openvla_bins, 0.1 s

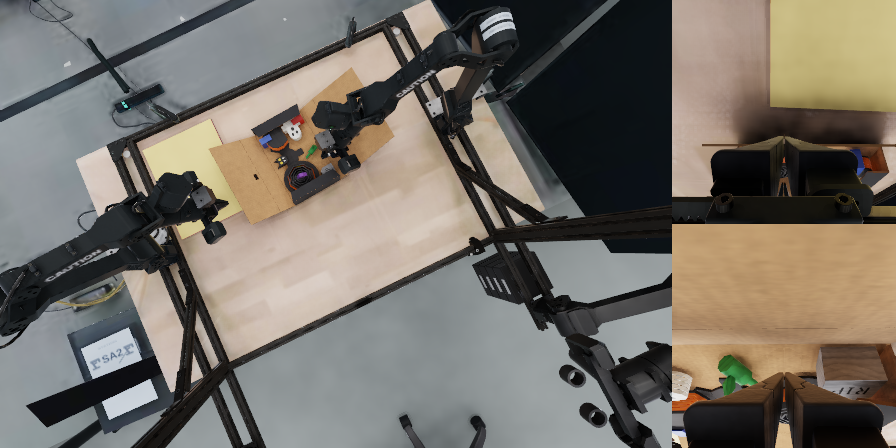R -33 -203 861, -49 34 80, 49 87 -7, 0. L -305 -54 792, 49 -20 85, -50 -86 9, 0. Camera 871, -1 -9 -100

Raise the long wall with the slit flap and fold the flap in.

128 129 129 129 128 127 0 130 127 131 128 128 128 0
